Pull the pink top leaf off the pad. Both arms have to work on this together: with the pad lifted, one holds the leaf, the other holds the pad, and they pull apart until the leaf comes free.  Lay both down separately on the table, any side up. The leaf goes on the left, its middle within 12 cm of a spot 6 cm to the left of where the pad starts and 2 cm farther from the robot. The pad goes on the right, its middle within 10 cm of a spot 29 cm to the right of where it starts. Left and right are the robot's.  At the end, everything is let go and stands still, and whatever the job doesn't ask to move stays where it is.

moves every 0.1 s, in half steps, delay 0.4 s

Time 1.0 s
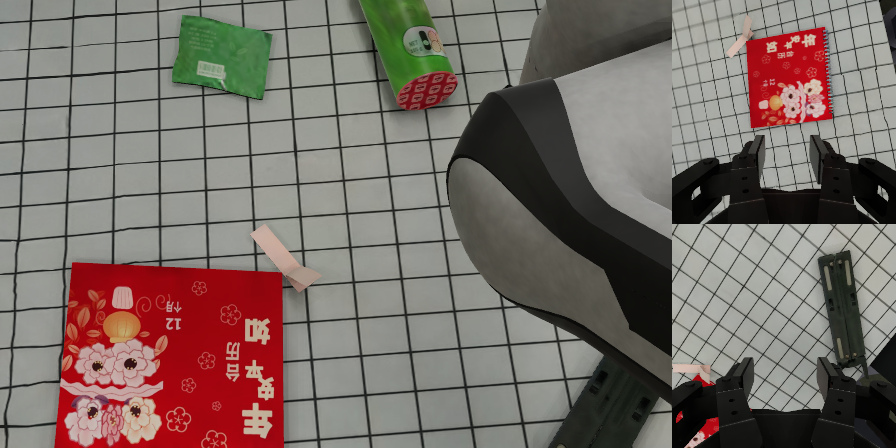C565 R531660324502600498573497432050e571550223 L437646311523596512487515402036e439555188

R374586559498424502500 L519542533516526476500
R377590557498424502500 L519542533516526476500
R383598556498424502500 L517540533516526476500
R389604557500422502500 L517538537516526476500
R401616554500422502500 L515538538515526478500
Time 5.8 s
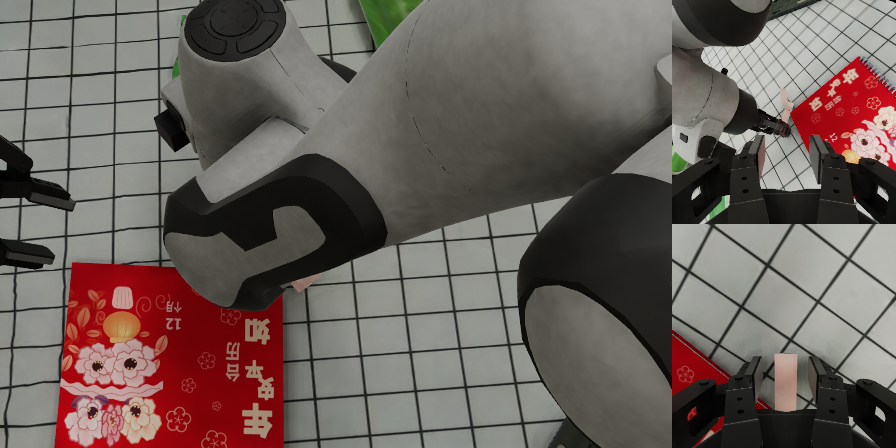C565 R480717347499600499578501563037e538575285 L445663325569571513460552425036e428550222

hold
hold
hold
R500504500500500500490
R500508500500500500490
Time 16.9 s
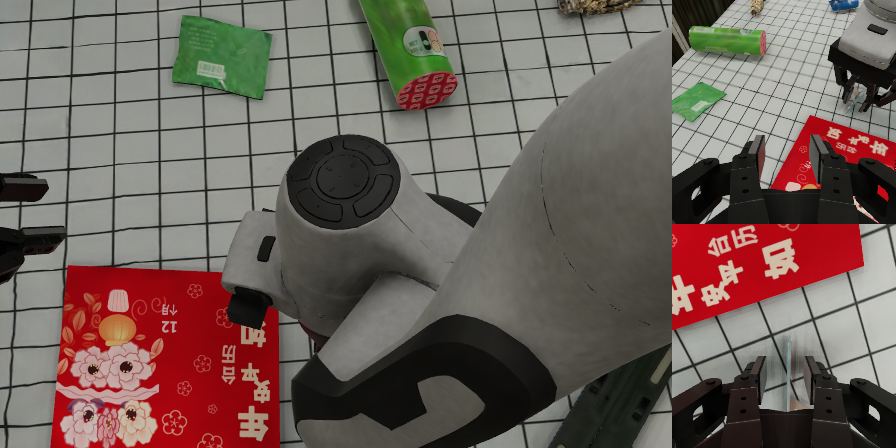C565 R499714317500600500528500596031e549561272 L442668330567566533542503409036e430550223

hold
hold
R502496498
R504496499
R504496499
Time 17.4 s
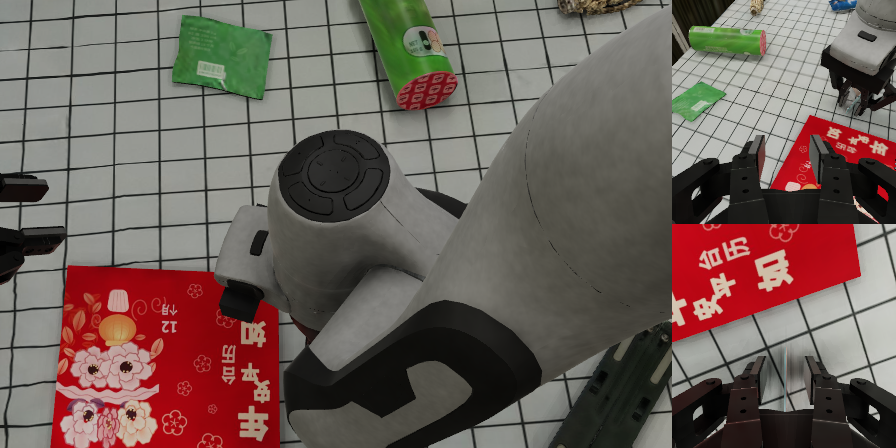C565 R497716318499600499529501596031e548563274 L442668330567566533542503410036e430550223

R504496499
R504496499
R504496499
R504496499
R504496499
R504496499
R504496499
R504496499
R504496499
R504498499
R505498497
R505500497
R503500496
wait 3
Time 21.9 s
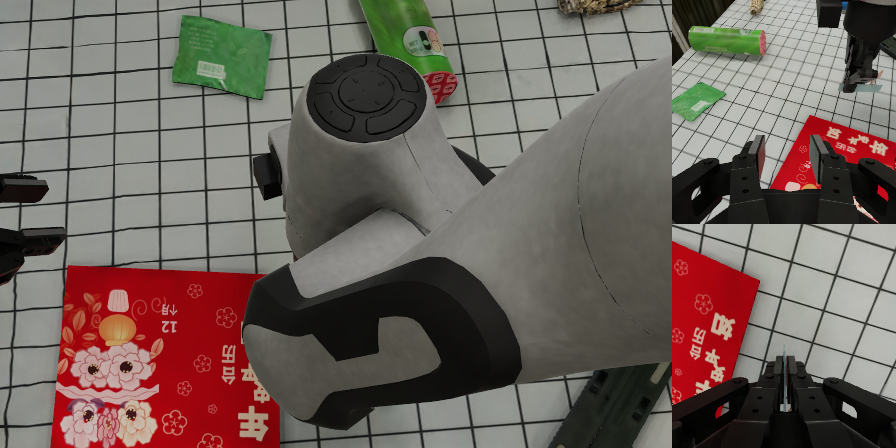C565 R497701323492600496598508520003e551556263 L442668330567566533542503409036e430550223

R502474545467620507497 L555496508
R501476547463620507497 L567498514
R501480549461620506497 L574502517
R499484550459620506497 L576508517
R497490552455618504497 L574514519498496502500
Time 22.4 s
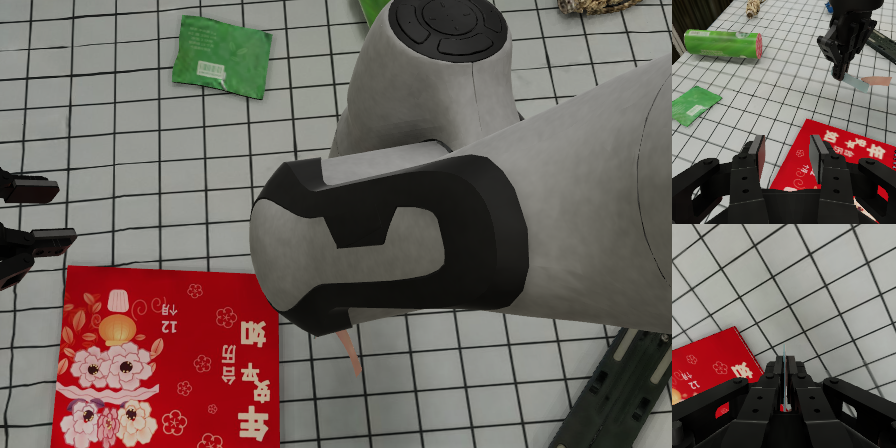C565 R500695329482598491582510443003e554555261 L446667330569565532541503409036e430550223

R496494554451616503497 L572520520497494504500
R492502553453602505497 L567528524497494504500
R490508553457588506497 L565538526497496506500
R489512547465564507497 L563546527497498508500
R488514543473544506497 L558550533497498508500
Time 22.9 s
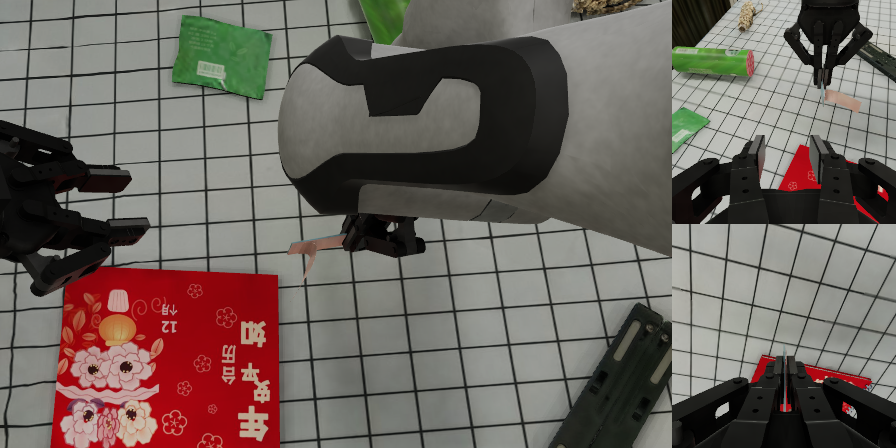C565 R502690336471595486518491402003e555555262 L461667332570564533541503409036e432550225

R487514534483526506497 L557554539499498508500
R488514529489514505497 L555558542499498508500
R489512521493506505497 L549558541499498510500
R490512517495504505497 L543558541499498510500
R492512515495502505497 L535552537499498510500
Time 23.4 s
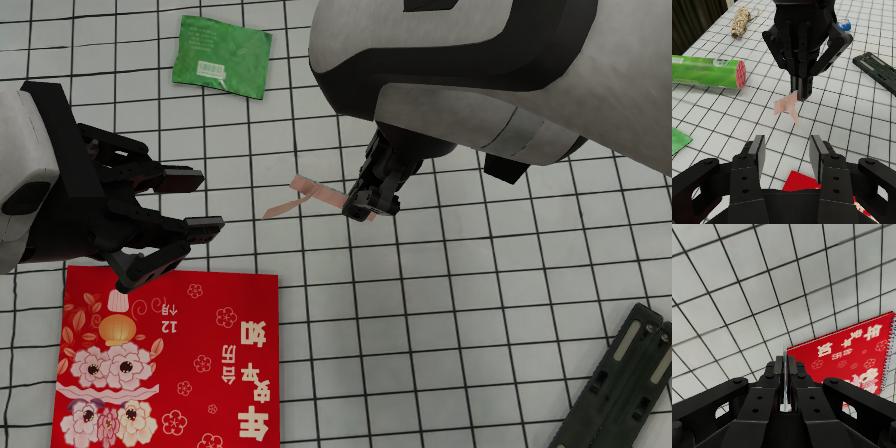C565 R502689342463591482478473406003e556557266 L474671334570563533541501409036e438550231

R492512513495502505497 L527546534499498508500
R494512513495502505497 L518538529499498508500
R494512513 L512530526499498506500
R497510510 L507524521
R497504506 L506518517
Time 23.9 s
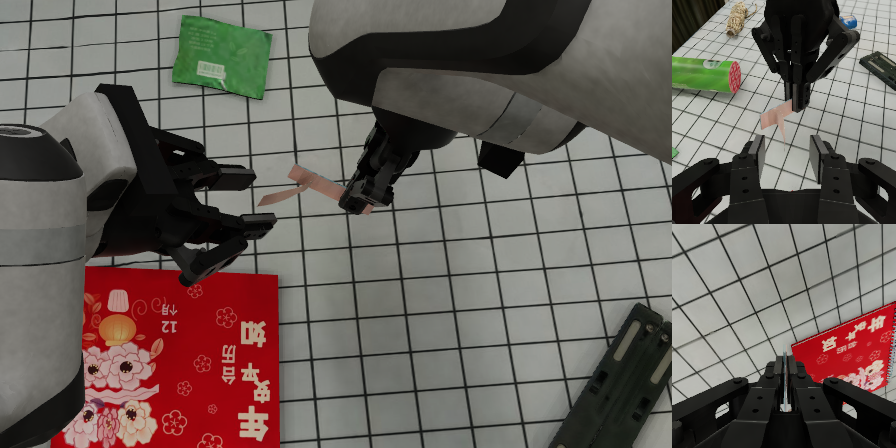C565 R501689343463591481476471407003e555558268 L482678338570564533542502409036e445551240

R496500501 L506514515
R496496497 L506514513
R497496495 L506512513
R499496496 L506514513
R503496496 L505512511
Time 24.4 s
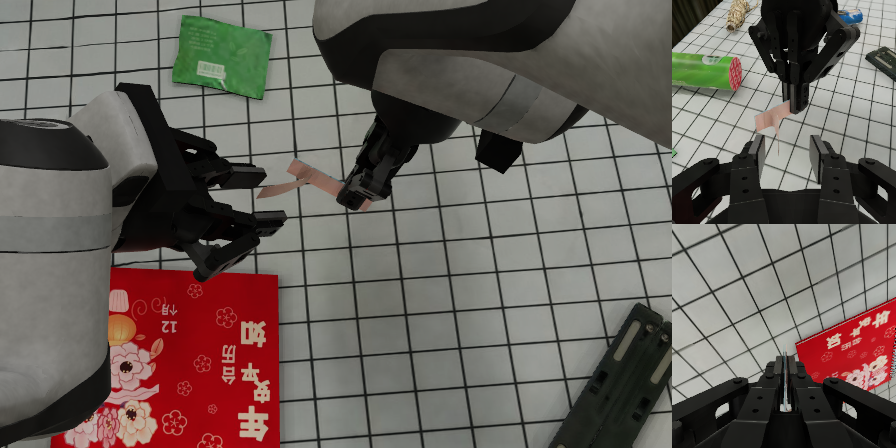C565 R501691345461590480475469408003e555559271 L483681340569565533542502409036e448552244

R505498497 L501512508
R505498497 L497508506
R503498496 L495502503
R503498496 L496498501
R501498496 L498496500
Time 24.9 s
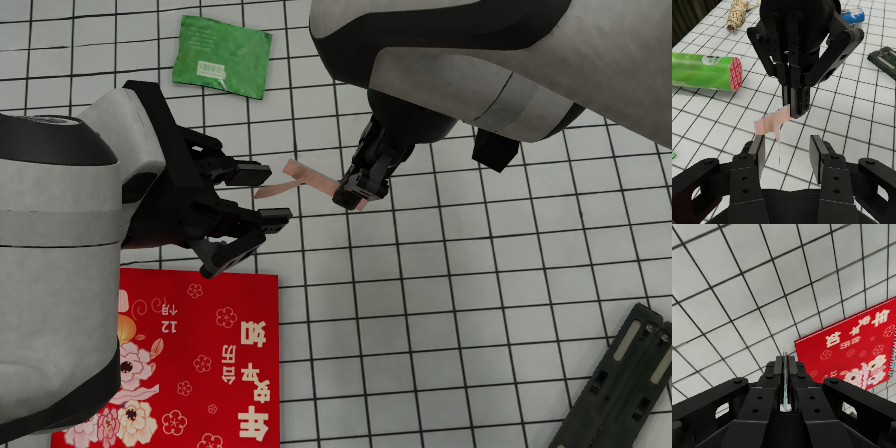C565 R500691345460590480476469408003e555560271 L484682341568565533542502409036e450553245

R503498496 L498496498
R503498496 L498496498
R503498496 L500496498
R503498496 L500496498
R503498496 L500496498
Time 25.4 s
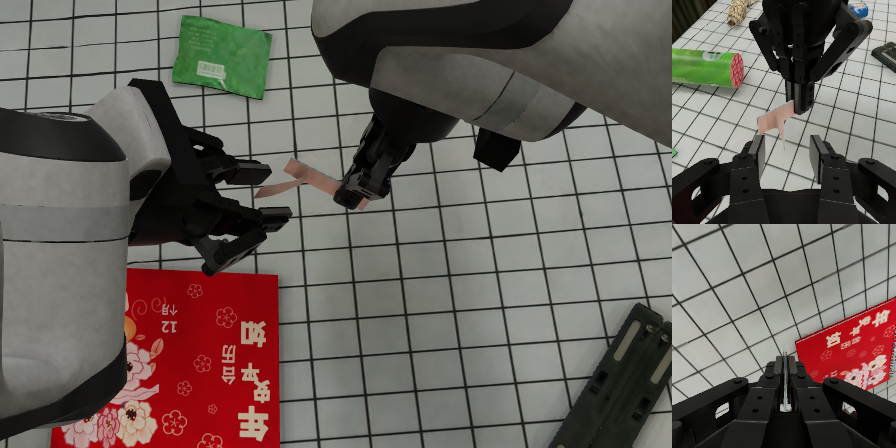C565 R500691345460590480476469408003e555559271 L484683341567566533542502409036e451553246

L500496498
L500496498
L500496498
L501496496
L501498496
L501498496
L501500496
L501500496
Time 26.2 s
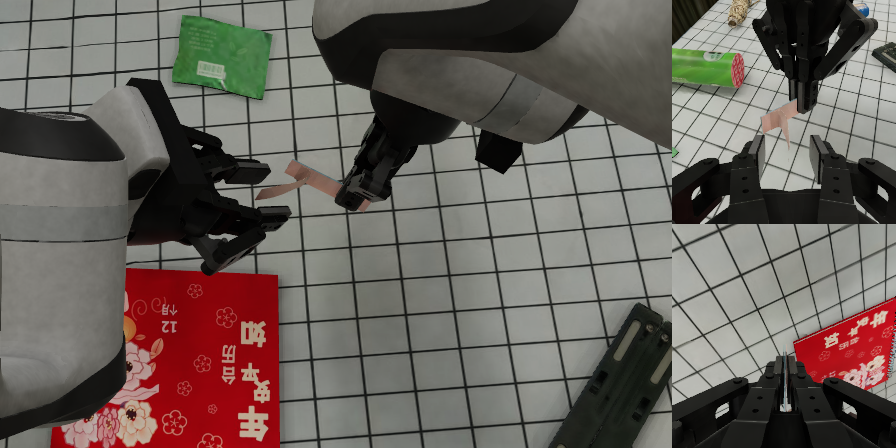C565 R501691344461590480476469408003e555559271 L484682342567566533542503409036e450553246

L499502496
hold
hold
hold
hold
hold
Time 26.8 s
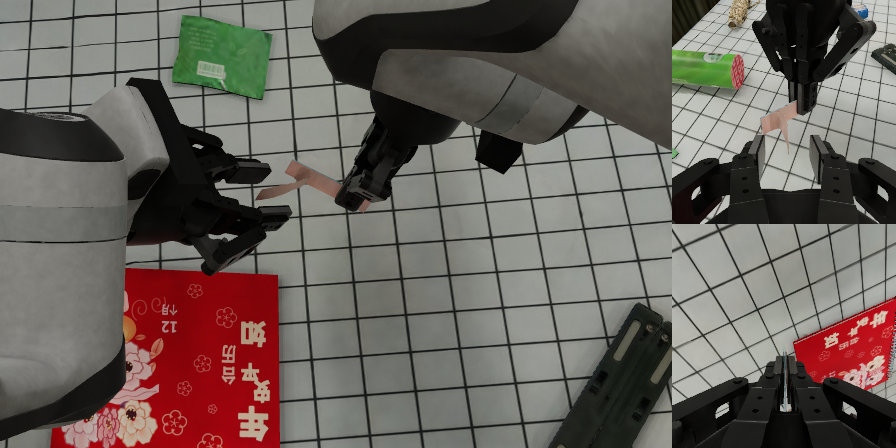C565 R501691344461590480476469408003e555559271 L484682341567566533542502409036e450553246

L502500500500500500478
L502500498500500500478
L502500498500500500467
L502500500500500500477
L500500500500500500487
hold
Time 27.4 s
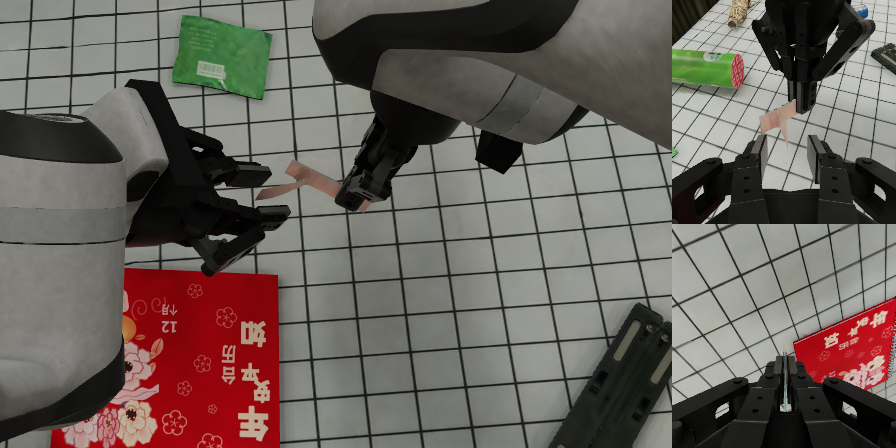C565 R501691344461590480476469408003e555559271 L484682341568566533542502409023e450553245

R500502502 L498498498
R501502504 L496496497
R505506505 L493492495
R507508507 L487490492
R515510508 L483486491
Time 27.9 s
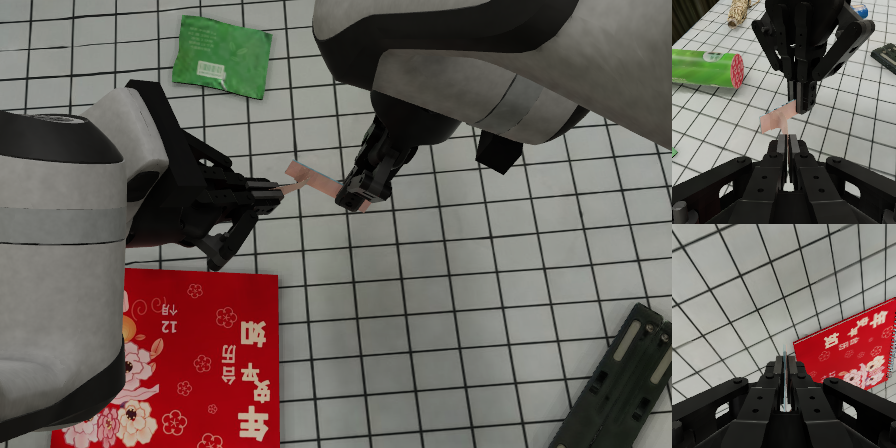C565 R501691344461590480476469408003e555559271 L484682341568566533543502410002e450553245

R519514511 L477482491
R531516512 L475482488
R539518512 L475484488
R537520509 L481488489
R535518507 L485492490
R530516504 L487494492
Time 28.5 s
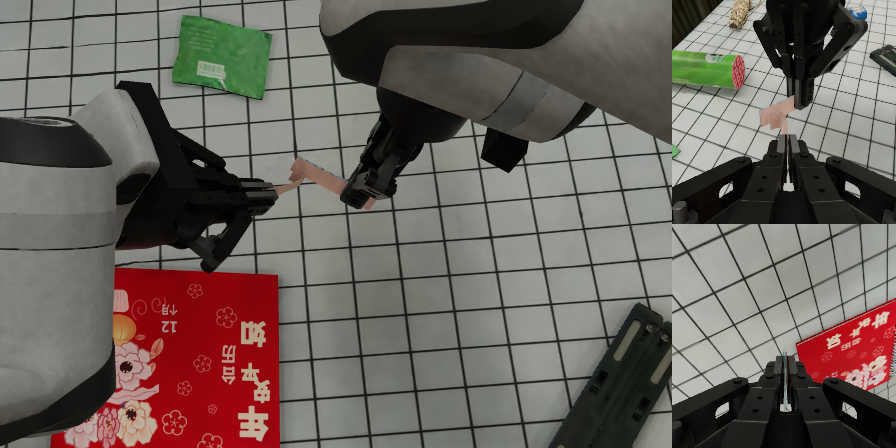C565 R503691345460590481475469408003e556559271 L482680340568565534543503410002e448552243

R526514504 L489496492
R524512501 L489496494
R520512501 L489498494
R522510499 L488498496
R522510499 L490498497
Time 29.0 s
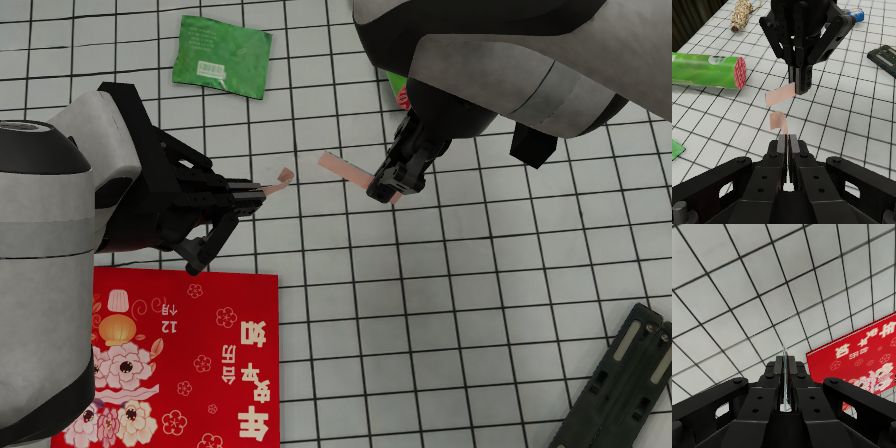C565 R508692347460590482474470408003e557559272 L480679339568565534542504409002e446551241

R518510499 L490498497
R515508496 L492498497
R509508495498494500497 L492500497
R507508495498494500497 L494500497
R507508495498494500497
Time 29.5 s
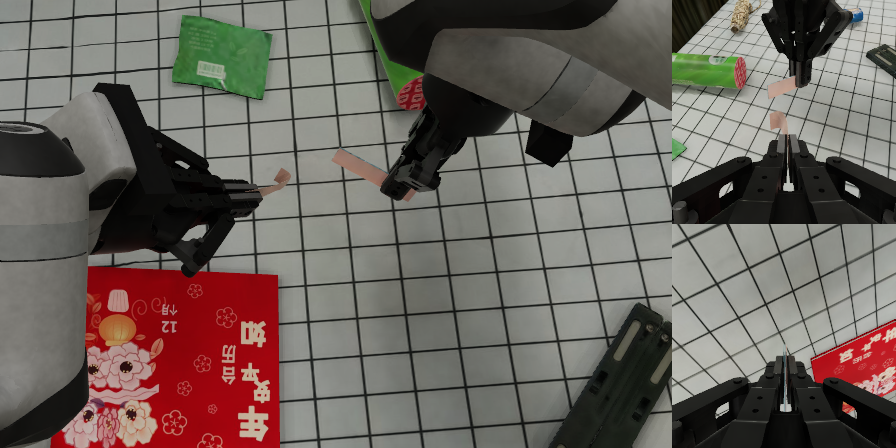C565 R511692348460590482474470408003e558559272 L480678339568565534542504409002e445551240

R507508495498494500497
R505506495
R505506497
R502504498
hold
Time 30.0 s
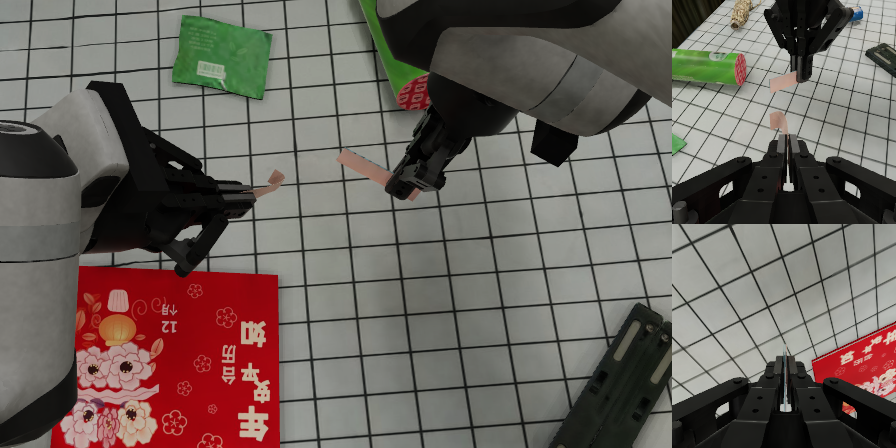C565 R512693348460590482475471408003e558559272 L478678338568566534542503410002e445551240

hold
R497498504
R497498504
R497498504
R497498504
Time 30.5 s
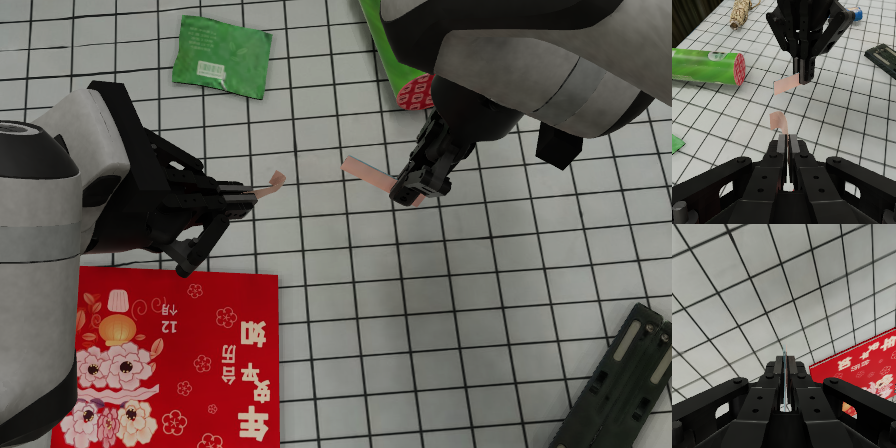C565 R513694347461590481476470408003e558560272 L479678338568566533542502409002e445551240

R497498504
hold
hold
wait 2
R520500501499500494497 L495506507
R538500501497500490497 L490512515
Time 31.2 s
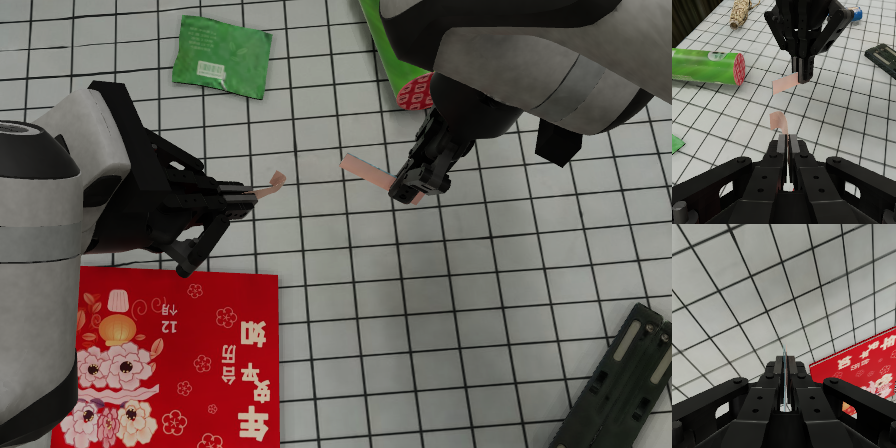C565 R513693348461590481477470408003e558560272 L479678338568566533542502409002e445551240

R564500501496500485497 L480524527
R583498502496500483497 L474536539
R593494501497500481497 L471544548
R569492500496502485497 L478540543
R569490498496502485497 L477546547504504499498
R573490496496502485497 L479548549504504499498
R585492496496500483497 L476552553505504497498
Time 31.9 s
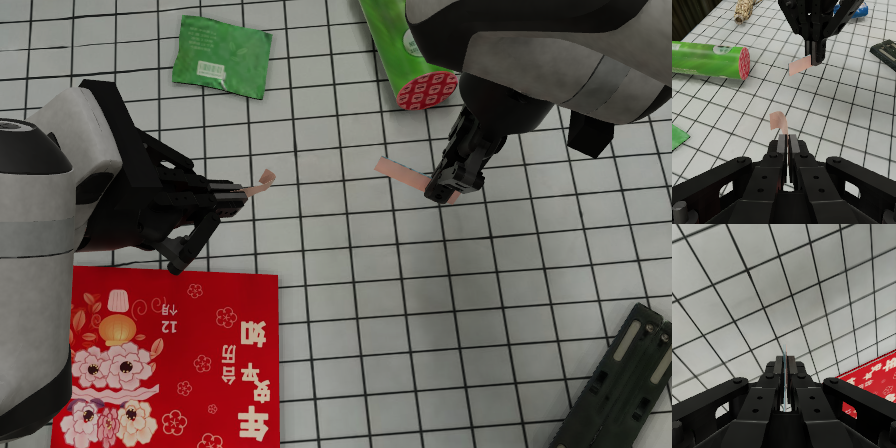C565 R525695348469593478476470408003e559560273 L475680340566567534544501410002e446552243

R565490497498502488497 L481544546505504497498
R567496498498502488497 L480550544505504497498
R571504496498502486497 L482554544507504497498
R581512498498500484497 L479560546507504495498
R563510497498502488497 L484552540507504495498
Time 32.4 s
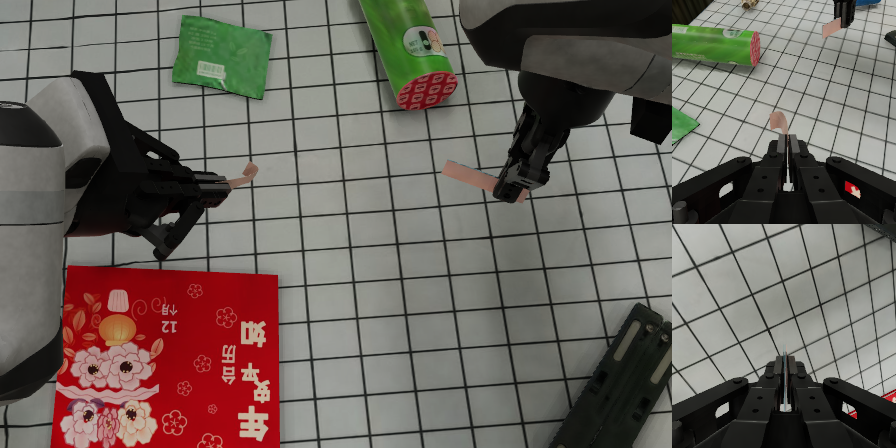C565 R540696349479595475474470408003e561560273 L471687345566568533544501410002e451555252

R557530496497502490497 L486560538505504497498
R553548496497502490497 L489568537505504497498
R551558499499502490497 L491570537507504495498
R540572504501502492497 L493574531507504495498
R529580510 L494576529507504495498
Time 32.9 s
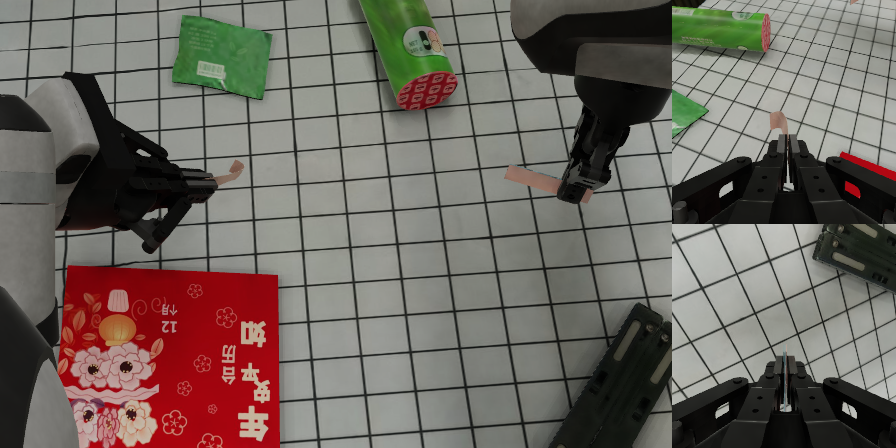C565 R553697349488596474473471408003e563561275 L467695350566568533544501410002e455561261

R514570512 L499566524505504495498
R506556513 L501552522505504495498
R502540514506500501497 L503542521507504495498
R498528514506500503497 L505534519507504495498
R496520514508500503497 L506530517507502493498
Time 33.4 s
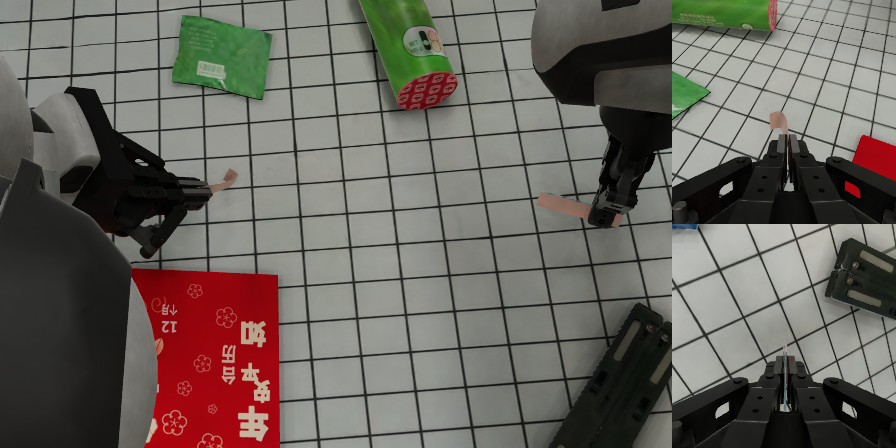C565 R561709347492595471470470409003e563564280 L466705352565568532543501410002e458567269

R496518514508500503497 L504528515507502493498
R494516511508500503497 L504524515507502493498
R494514511508500503497 L502522514507502493498
R492510511508500503540 L504518515507502493538
R492506511507500505540 L504516515507504493538
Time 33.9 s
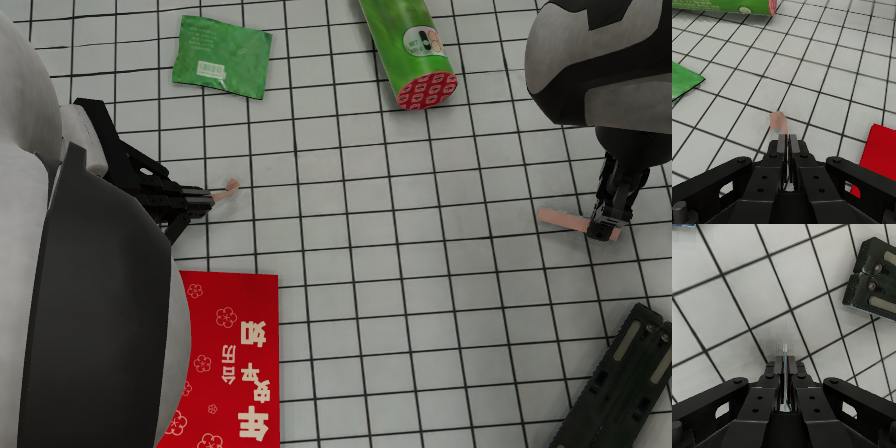C565 R562714347493595470470470409003e563567285 L466710353565569532543501410002e459570273

R492502511507500505539 L504514515507504493535
R492498511507500505531 L504512515507504493526
R493488509505502505523 L501502510507502493516
R493478509504502503514 L495490507507502495507
R494452513504502503506 L484466502507502495500
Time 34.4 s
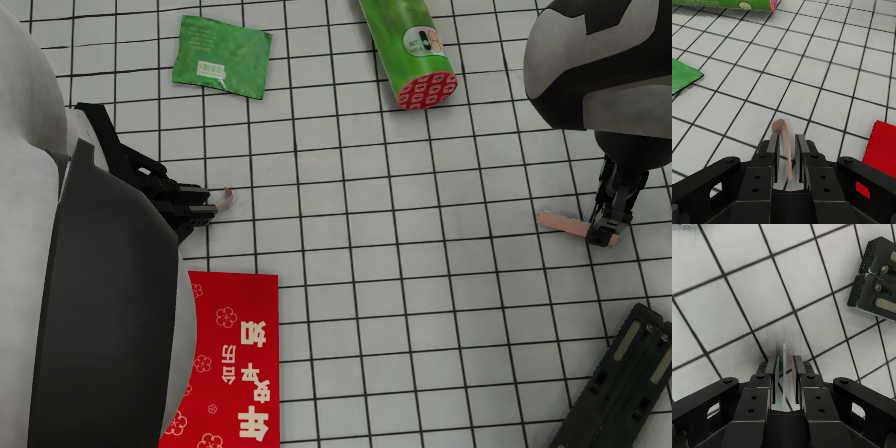C565 R562715348494596471471471409022e563568285 L465711353565569532543501410024e459571274

R494426511 L477442495505502495500
R497398510 L467412487505502497500
R501380506 L461390478503502494500
R504384503 L466392473501500494500
R504396499 L472400470501498494500
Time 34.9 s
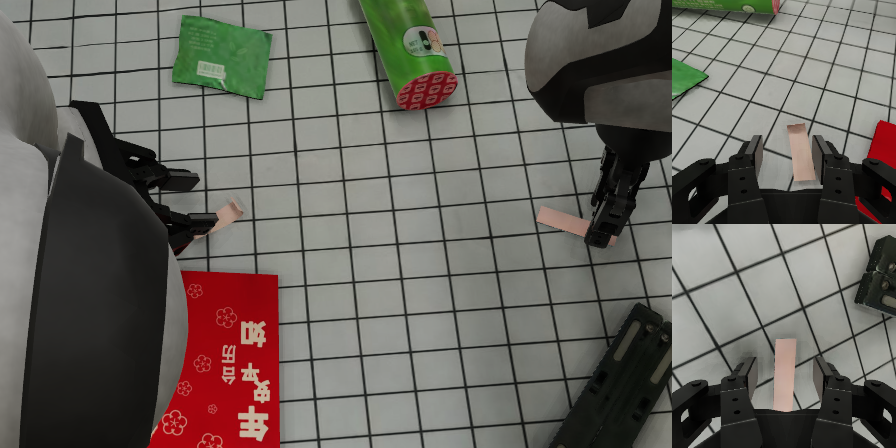C565 R562712350493596473471472408044e563567283 L464709354566568533543502410040e457569273

R503430492 L486434472
R502460488 L496462475
R502480484 L501486480
R502490484 L500498484
R502492486 L500502488
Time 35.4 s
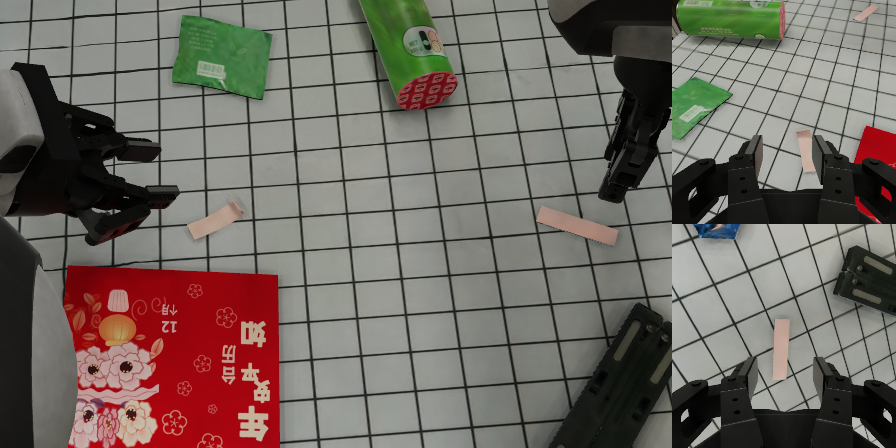C565 R562695354492596474472473408044e564562277 L457692353567566534542504409040e452562265

R501492490 L499500490
R499492492 L499498492
R499494492 L501496496
R499496494 L502496498
hold
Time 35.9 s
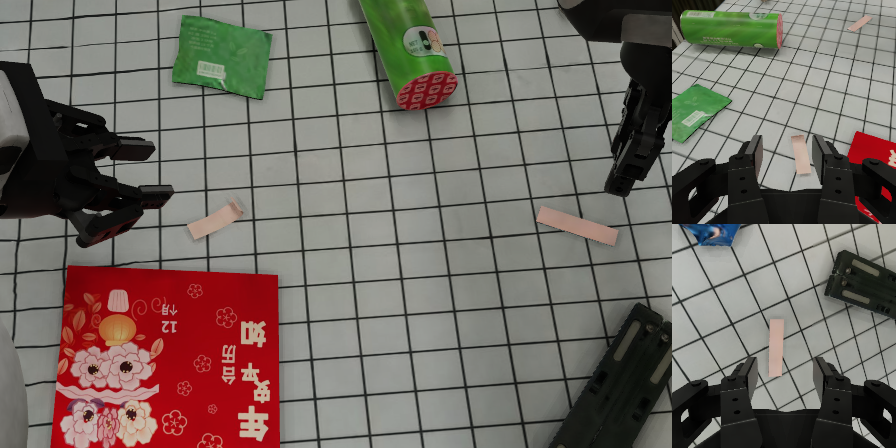C565 R562693353492596473471472409044e565560274 L457691351568566534542503409040e450560261

hold
hold
R500504502
R499504504
R499504504
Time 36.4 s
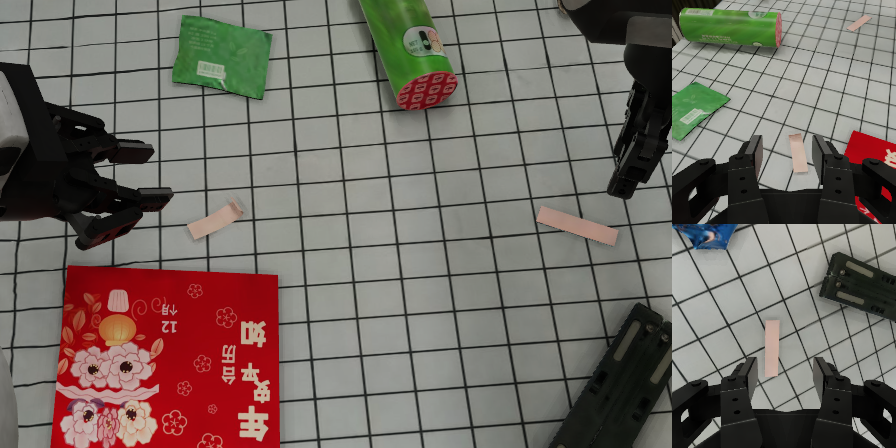C565 R562692352492596473471472409044e565559273 L457690350567566534542503409040e450559260

R499502504
R499502504
R499502504
R499502504
R499502504
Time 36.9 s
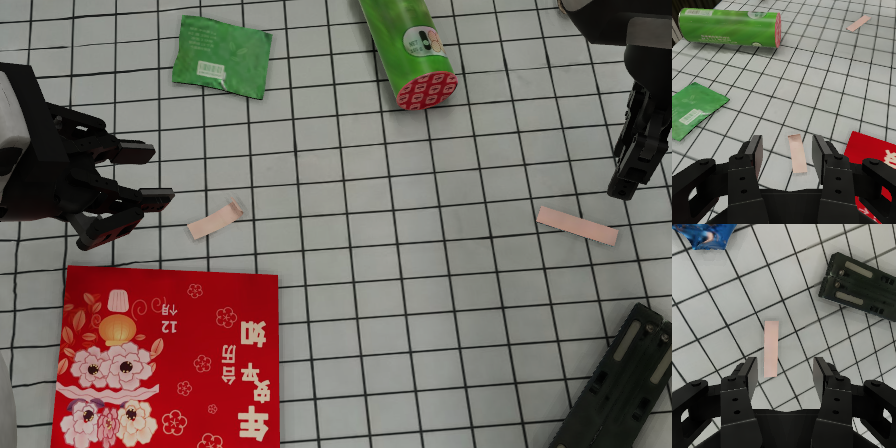C565 R562692351492596473471472409044e565559273 L457691350567566533542503409040e449559260

R499502504
R499502504
R499502504
R499502504
R501502504
